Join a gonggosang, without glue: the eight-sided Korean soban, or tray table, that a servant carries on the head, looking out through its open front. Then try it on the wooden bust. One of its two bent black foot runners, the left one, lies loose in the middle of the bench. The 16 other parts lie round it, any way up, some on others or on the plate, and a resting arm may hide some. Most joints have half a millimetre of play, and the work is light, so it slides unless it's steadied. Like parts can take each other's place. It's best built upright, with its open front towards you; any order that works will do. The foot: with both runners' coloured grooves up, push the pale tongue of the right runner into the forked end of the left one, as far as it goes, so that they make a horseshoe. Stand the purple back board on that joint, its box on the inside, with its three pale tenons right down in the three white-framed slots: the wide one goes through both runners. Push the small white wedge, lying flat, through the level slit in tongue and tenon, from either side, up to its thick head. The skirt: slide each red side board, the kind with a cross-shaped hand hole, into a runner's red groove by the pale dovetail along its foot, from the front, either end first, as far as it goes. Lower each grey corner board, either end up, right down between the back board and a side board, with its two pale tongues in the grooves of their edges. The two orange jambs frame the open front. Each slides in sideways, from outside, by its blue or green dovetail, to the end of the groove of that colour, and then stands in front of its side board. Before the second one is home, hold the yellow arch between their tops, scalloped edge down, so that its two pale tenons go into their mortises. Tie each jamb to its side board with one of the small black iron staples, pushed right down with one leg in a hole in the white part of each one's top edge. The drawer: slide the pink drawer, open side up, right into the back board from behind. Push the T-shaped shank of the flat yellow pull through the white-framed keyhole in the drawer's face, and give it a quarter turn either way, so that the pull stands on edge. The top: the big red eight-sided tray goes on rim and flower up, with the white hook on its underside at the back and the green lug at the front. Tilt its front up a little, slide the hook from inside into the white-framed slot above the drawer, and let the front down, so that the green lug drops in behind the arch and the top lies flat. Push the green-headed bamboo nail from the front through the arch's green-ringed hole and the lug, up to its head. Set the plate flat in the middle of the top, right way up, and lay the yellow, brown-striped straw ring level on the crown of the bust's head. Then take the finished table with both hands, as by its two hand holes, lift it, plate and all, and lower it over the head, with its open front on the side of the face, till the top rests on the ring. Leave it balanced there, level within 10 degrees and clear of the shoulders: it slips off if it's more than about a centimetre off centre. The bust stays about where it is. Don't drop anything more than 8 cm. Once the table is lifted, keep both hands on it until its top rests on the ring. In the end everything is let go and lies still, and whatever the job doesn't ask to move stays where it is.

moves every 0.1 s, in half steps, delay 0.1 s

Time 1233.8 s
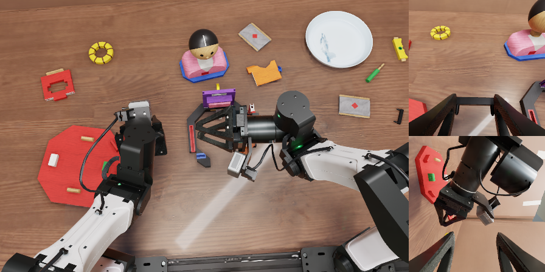C571 R495665309400506498494400498047 L465685324498554584600498504042

R494512498 L559418490515566497490
R496512499 L559414490518566497490
R497512500 L560408489520568498490
R498510499 L556412484520568498490
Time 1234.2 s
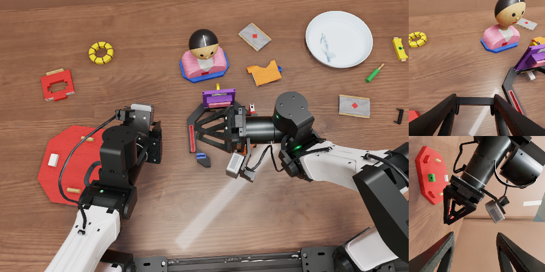C571 R494666308400506498494400499047 L469681319521555581597497477042

R498506499 L556414481520568498490
L556424481517568498490
L556432481515568497490
L552432480518568497490
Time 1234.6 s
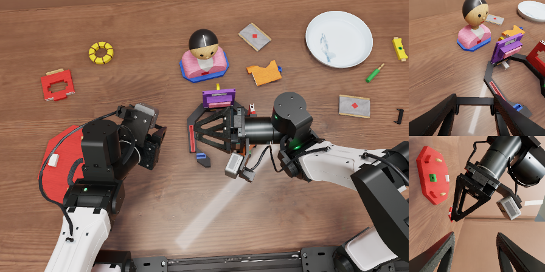C571 R494667308400507498493400499047 L473676315542557570587494452042

L549432480518568497490
L546430480521568496490
L544426484523568493490
L540430485526568493490
